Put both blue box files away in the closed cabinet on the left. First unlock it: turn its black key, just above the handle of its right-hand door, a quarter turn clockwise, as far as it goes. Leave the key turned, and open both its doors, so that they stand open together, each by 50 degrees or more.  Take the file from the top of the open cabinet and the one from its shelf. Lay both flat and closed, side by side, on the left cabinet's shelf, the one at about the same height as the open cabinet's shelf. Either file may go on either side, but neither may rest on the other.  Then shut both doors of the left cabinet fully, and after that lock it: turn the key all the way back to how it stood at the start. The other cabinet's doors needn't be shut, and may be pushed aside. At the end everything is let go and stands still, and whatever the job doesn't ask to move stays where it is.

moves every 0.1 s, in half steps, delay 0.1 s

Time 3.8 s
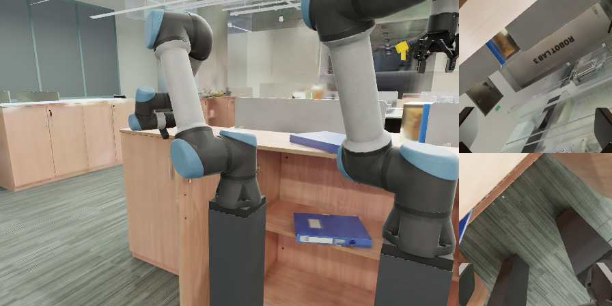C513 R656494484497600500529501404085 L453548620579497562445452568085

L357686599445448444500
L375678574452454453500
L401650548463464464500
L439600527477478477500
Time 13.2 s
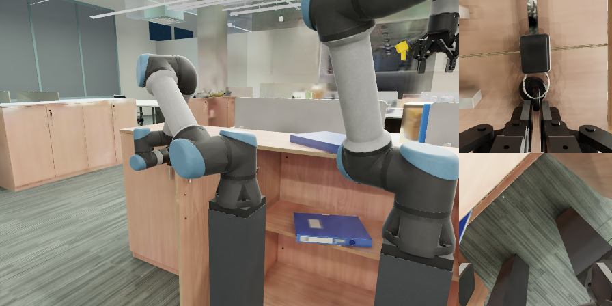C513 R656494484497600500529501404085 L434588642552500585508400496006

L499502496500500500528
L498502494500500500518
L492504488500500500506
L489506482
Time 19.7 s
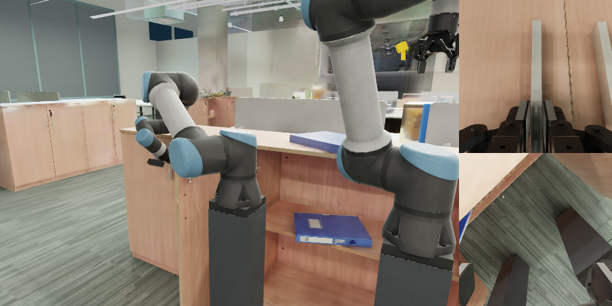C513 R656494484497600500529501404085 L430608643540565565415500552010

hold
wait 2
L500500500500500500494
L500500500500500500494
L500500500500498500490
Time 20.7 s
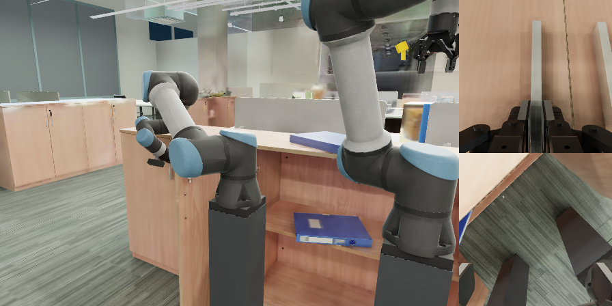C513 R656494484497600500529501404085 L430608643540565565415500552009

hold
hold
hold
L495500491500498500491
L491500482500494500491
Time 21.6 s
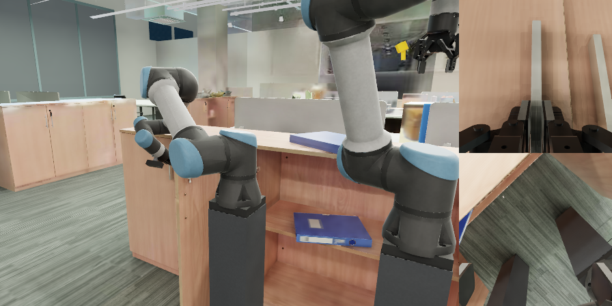C513 R656494484497600500529501404085 L427608638535564568412500547009

L488500470500492500491
L487500468499490498491
L489500468499492498491
L489500468500490500491
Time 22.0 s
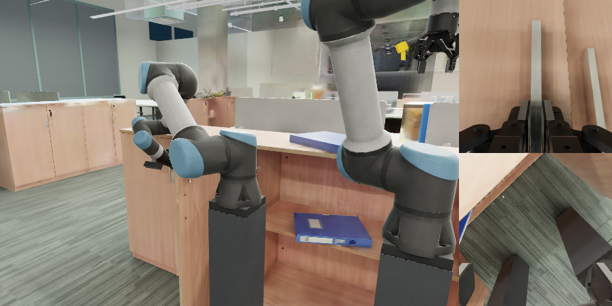C513 R656494484497600500529501404085 L425608632532564570409500542009

L490500470500490500491
L490500470500490500491
L491500467500492500491
L491500467498492501491
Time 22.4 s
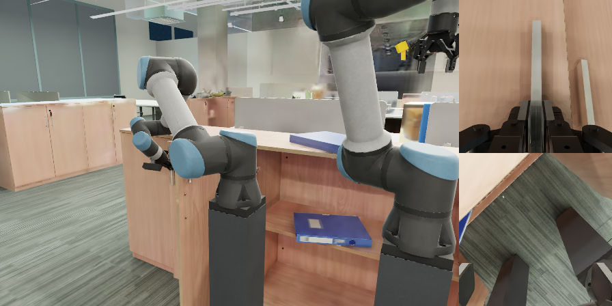C513 R656494484497600500529501404085 L423608627528564572407500536009

L491500467498490501491
L492500469499490498491
L491500467500490500491
L493500467500492500491
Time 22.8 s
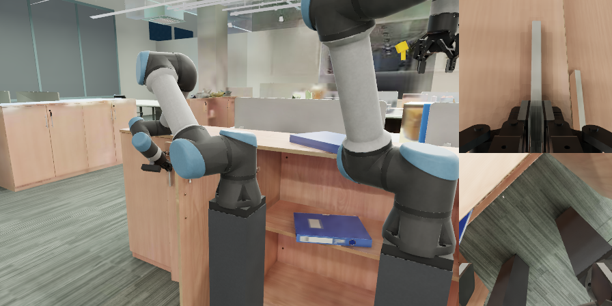C513 R656494484497600500529501404085 L422608622524564573405500531009

L493500467500490500491
L493500467499490498491
L493500467499490498491
L495500466500492500491
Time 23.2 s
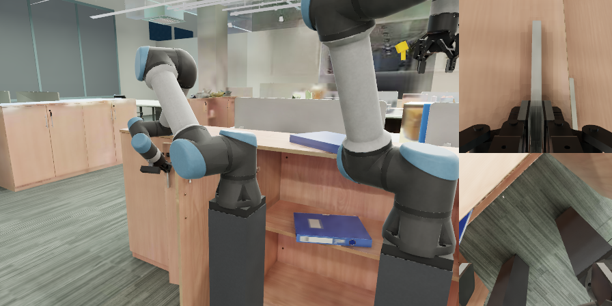C513 R656494484497600500529501404085 L420608616520564574403500525009

L495500468500492500491
L495500468500490500491
L495500468500490500491
L497500466500490500491
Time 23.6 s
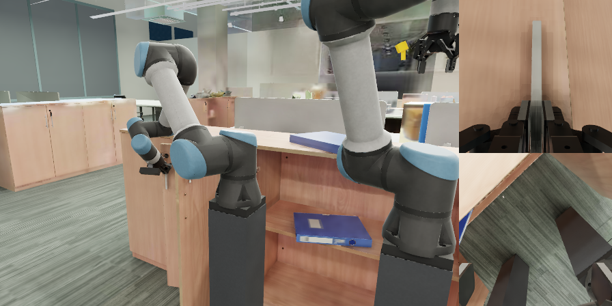C513 R656494484497600500529501404085 L419608610515564575402500520009

L496500472500492500491
L498500478499494498491
L499500488
L500500494
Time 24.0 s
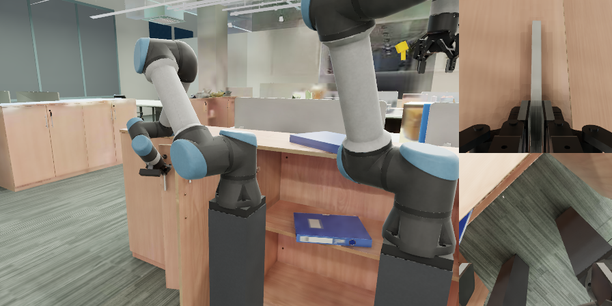C513 R656494484497600500529501404085 L419608606513564576401500516009

L501500496500500500525
L501500498500500500525
L501500498500500500525
L499498498500500500516
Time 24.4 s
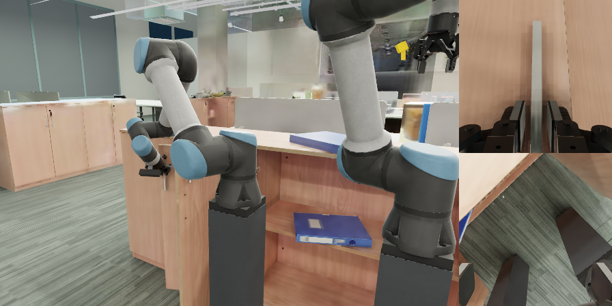C513 R656494484497600500529501404085 L419608606513564576401500516031

L497494488
L497490480
L495486474
L496486476
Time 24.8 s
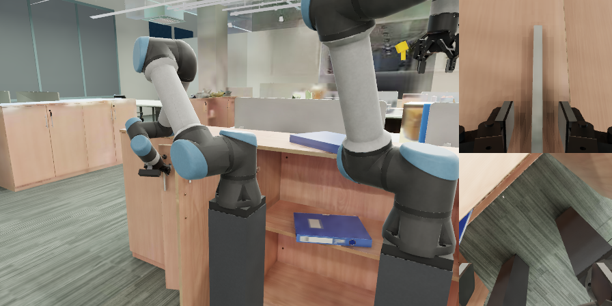C513 R656494484497600500529501404085 L419607603513564576401500516034

L495488483
L496486485
L496480485
L495474483
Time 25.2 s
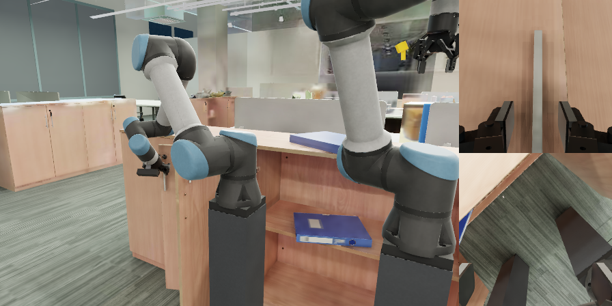C513 R656494484497600500529501404085 L418605600513564576401500516034

L496470485
L496468486
L496466486
L497472488
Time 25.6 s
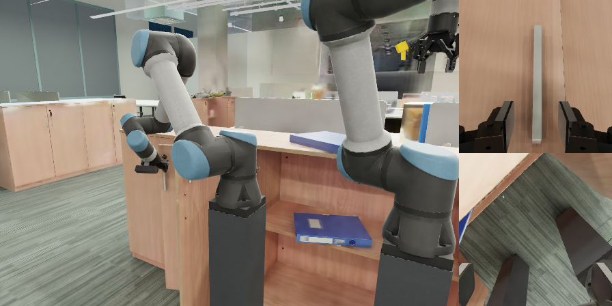C513 R656494484497600500529501404085 L418600597513564576401500516034

L497476490
L499486496
L499490498
L498496501
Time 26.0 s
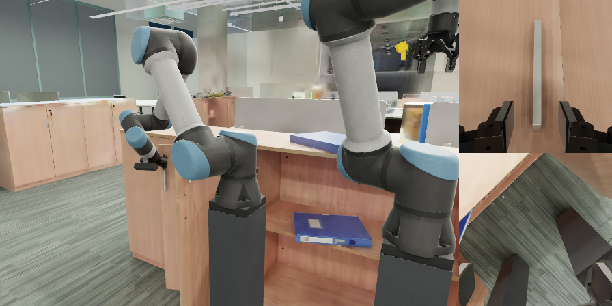C513 R656494484497600500529501404085 L417598595513564576401500516034

L498496501
L499496502
L501496502
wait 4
L499472511501498502500
L502400529502494506500
L508310545503488510500
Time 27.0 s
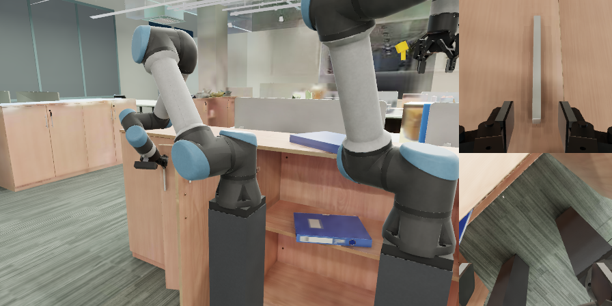C513 R656494484497600500529501404085 L417592597511564576401499515034

L525240545506482513500
L539218529509480512500
L545248506511482509500
L536328494508488506500
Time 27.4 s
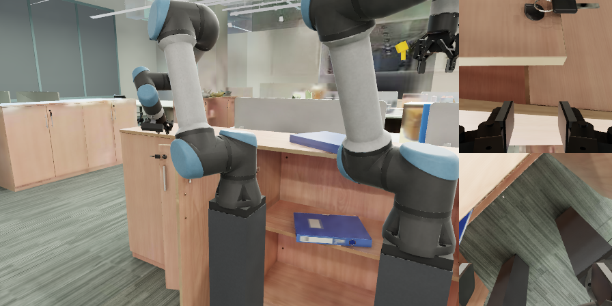C513 R656494484497600500529501404085 L423544603497561579400491503034

L517422495505494503500
L504482499
hold
hold
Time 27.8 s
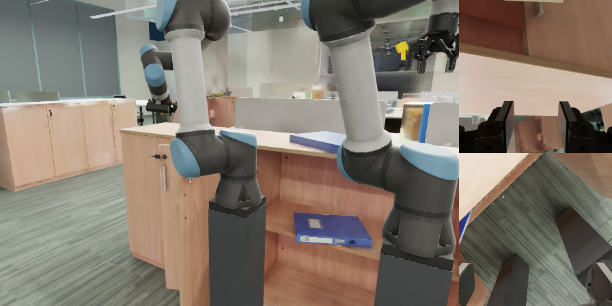C513 R656494484497600500529501404085 L426534602495559581401490501034

hold
L515528517493498496500
L554594554476496488500
L606670591457496481500
L646716601445494482500
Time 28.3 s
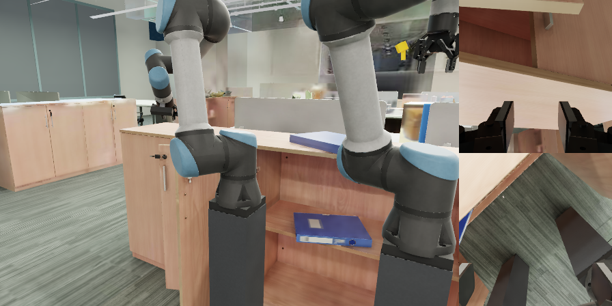C513 R656494484497600500529501404085 L434548610497569573400496500034

L651708581448494491500
L612648546462496498500
L553572519484500500500
L512520505
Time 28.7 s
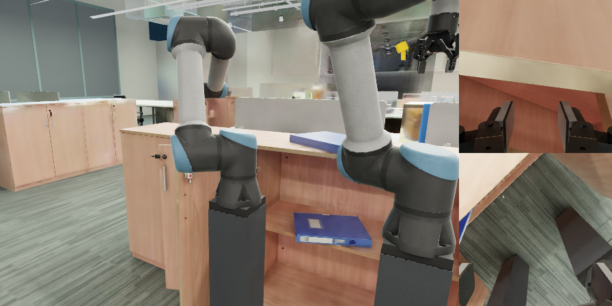C513 R656494484497600500529501404085 L455577621499585553400500498034

hold
hold
hold
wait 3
L498502492498498501466
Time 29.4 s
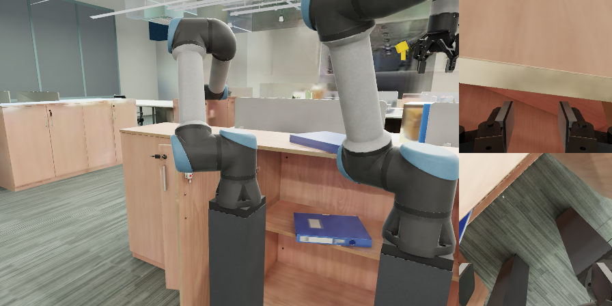C513 R656494484497600500529501404085 L455577621499585553400500498034

L498504484498498501466
L497506480500500500466
L497504480502500499481
L496502476
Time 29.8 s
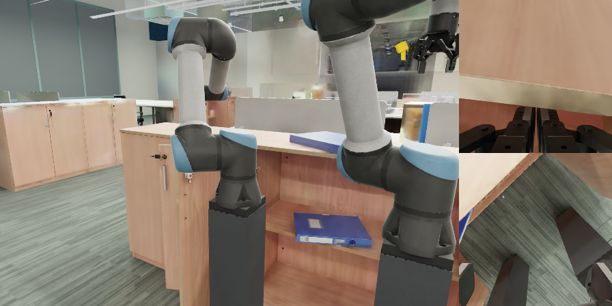C513 R656494484497600500529501404085 L455578618499585553400500498001

L495498472500496500500
L494498469
L494498469500494500500
L493498467500494500499
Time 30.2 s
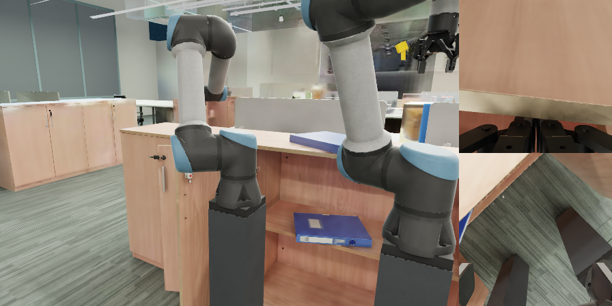C513 R656494484497600500529501404085 L454579614498585553400500496001

L493496467500492500499
L493496467500494500499
L493496467500494500499
L495498466500494500499
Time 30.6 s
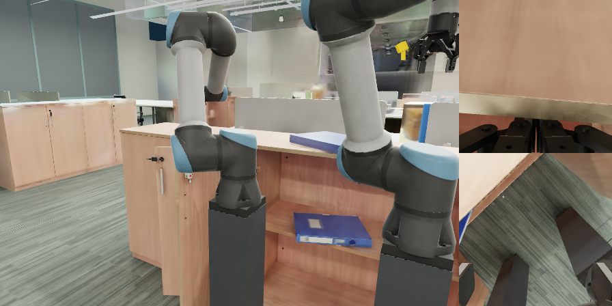C513 R656494484497600500529501404085 L453579608496585552400500492001

L495498466502494501499
L497496466502494501499
L497496466500494500499
L497496468500492500499
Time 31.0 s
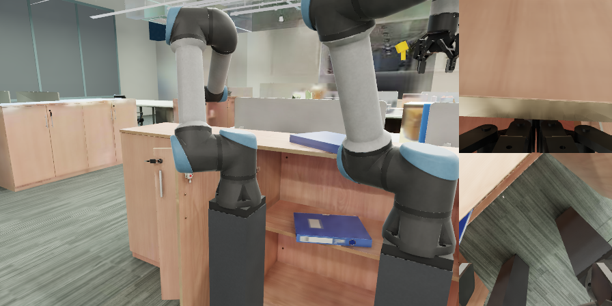C513 R656494484497600500529501404085 L452579602494585552401500488001

L497498468500492500499
L499498465500494500499
L501498465500494500499
L501498465500494500499
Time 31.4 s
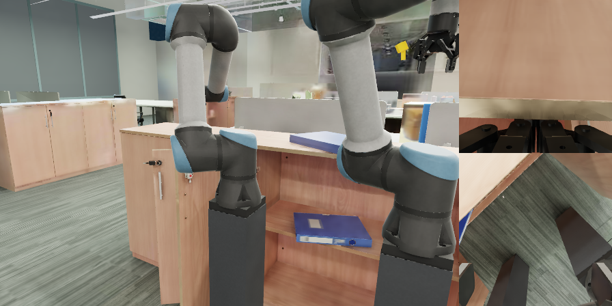C513 R656494484497600500529501404085 L452579596492585552401500484001

L501498466500494500499
L501498466500494500499
L503498466502494499499
L503498466502492501499
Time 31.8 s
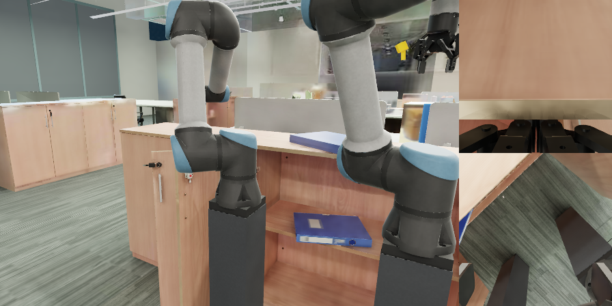C513 R656494484497600500529501404085 L452579590490585552402500480001

L506498467500492500499
L506498467500492500499
L506498467500494500499
L506498467501494502499
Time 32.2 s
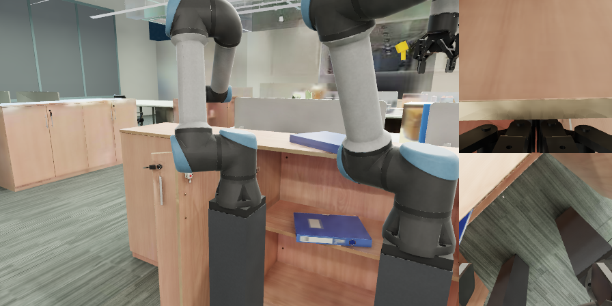C513 R656494484497600500529501404085 L453578585487585551403500475001

L508498467500494500499
L508498467500494500499
L508498467500494500499
L510498468500492500499
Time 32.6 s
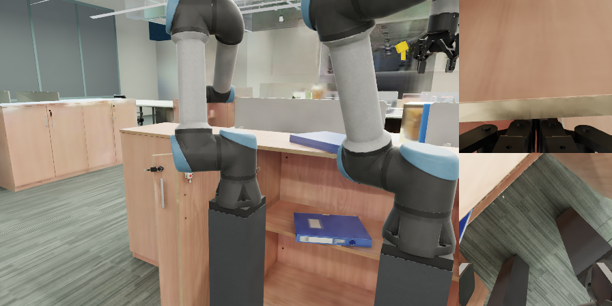C513 R656494484497600500529501404085 L454578579485585550404500472001

L510498468500492500499
L512498468500494500499
L510500468500494500499
L512500470502494499499
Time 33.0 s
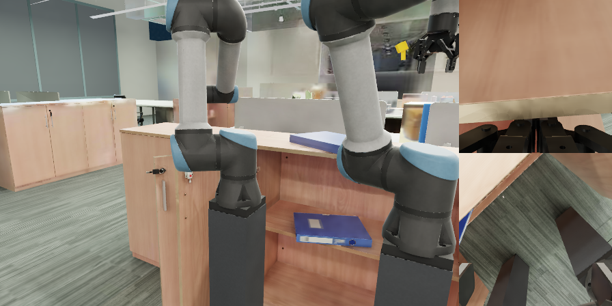C513 R656494484497600500529501404085 L456578573483585549405500468001

L512500470502492499499
L514500469501494502499
L512500470500494500499
L509500479
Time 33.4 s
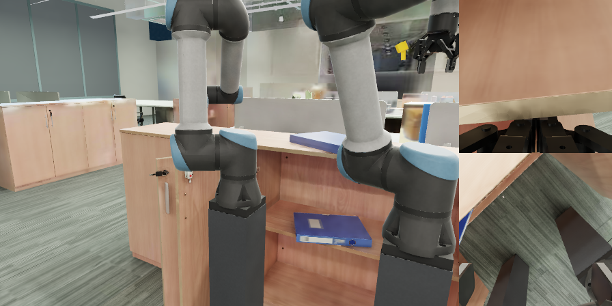C513 R656494484497600500529501404085 L458578569480585549407500464001

L506500486
L506500490500498500499
L499492498
L492486508
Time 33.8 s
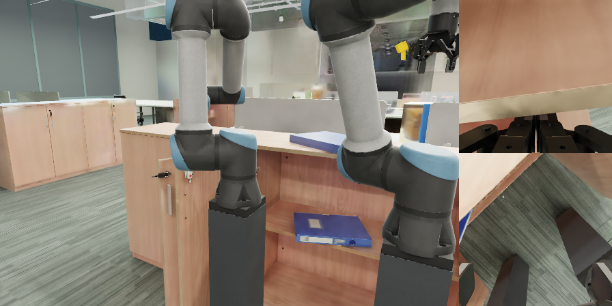C513 R656494484497600500529501404085 L459578567480585549408500462001

L489478513
L491476511
L492472510
L492470510
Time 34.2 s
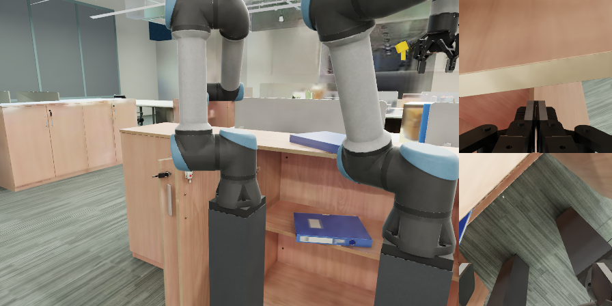C513 R656494484497600500529501404085 L457574569480585549408500462001

L494472510
L494476508
L497484505
L499492502
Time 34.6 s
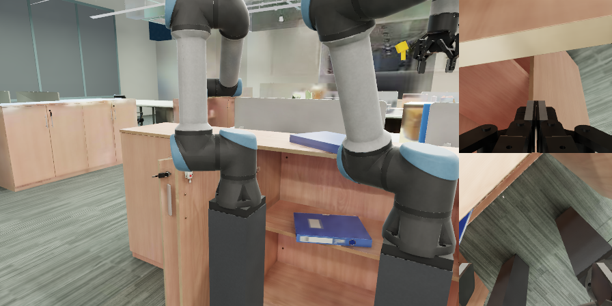C513 R656494484497600500529501404085 L456570571480585549408500462001

L501496502
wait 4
L502502508502502499499
L505510532504510499499
L510522568510520497499
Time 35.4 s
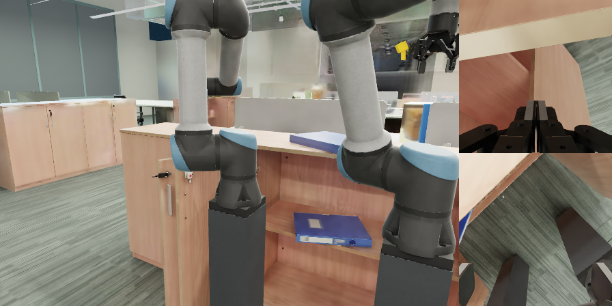C513 R656494484497600500529501404085 L456570573481584550407501464001

L511534603516532498499
L510544628524542498499
L505550646532550502499
L497554654537554506499
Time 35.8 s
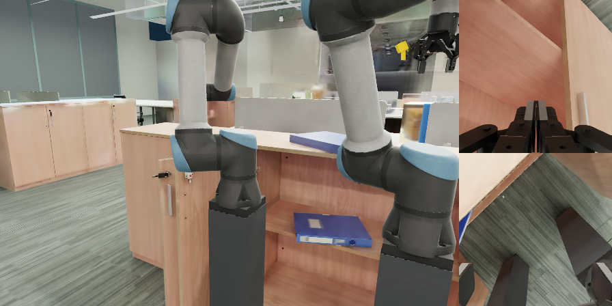C513 R656494484497600500529501404085 L458577595496576565401505488001

L488558653543556513499
L476562641546558518499
L469564622548556524499
L463564601550552530499
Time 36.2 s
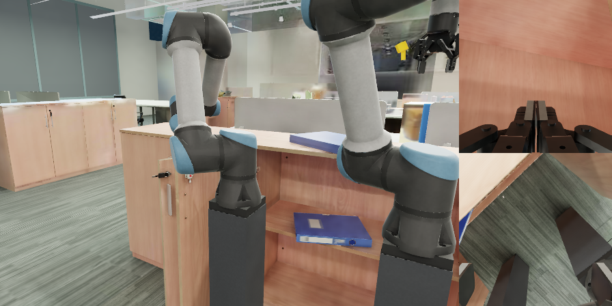C513 R656494484497600500529501404085 L455588621517555582403493525001

L463564576548546532499
L463562554546540531499
L468556534539532529499
L476544519529524523499
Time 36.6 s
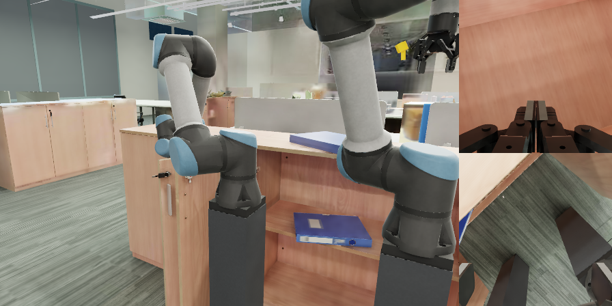C513 R656494484497600500529501404085 L448598633531534589417464542001

L486530508519514516499
L495516504508506506499
L498508501
L500506500
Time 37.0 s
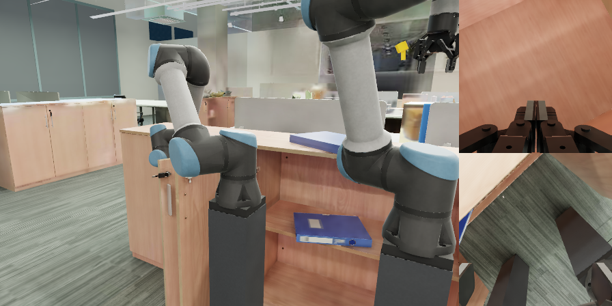C513 R656494484497600500529501404085 L446601634534529589422455544001

L499506498
L499506498
L499504498
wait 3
L499506504501500504499
L491522521509498518499
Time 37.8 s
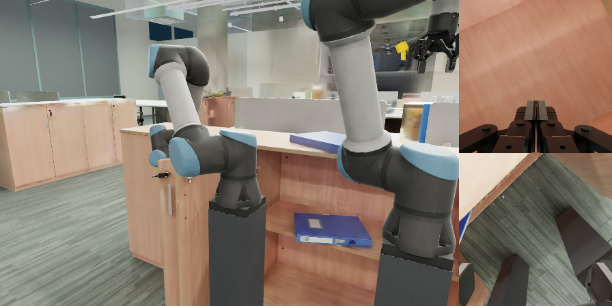C513 R656494484497600500529501404085 L446602634534529589422455544001

L482542542518494536499
L475560561528492557499
L471568570531488568499
L470570572533486576499
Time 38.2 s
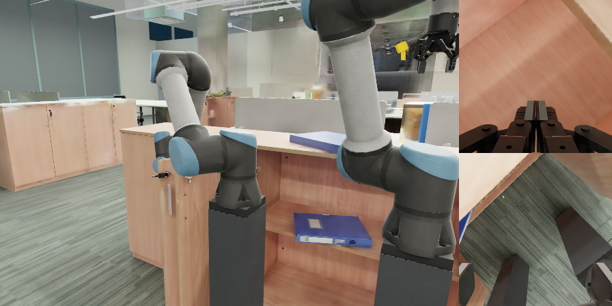C513 R656494484497600500529501404085 L442611644521524595439427532001

L473564568534482578499
L475556559531480576499
L479546545529480569499
L484536533522480558499
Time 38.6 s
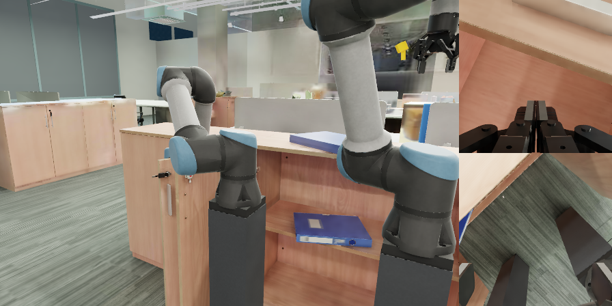C513 R656494484497600500529501404085 L437622655501509600479403509001

L491526521518484545499
L495514512510488528499
L499506504506494513499
hold
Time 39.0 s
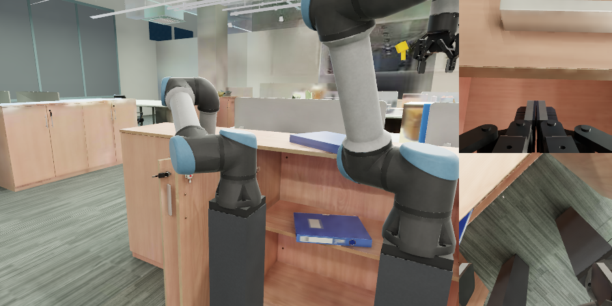C513 R656494484497600500529501404085 L435625657492500600500400500001

hold
hold
hold
L489502505500488500499
L475500509500478500499
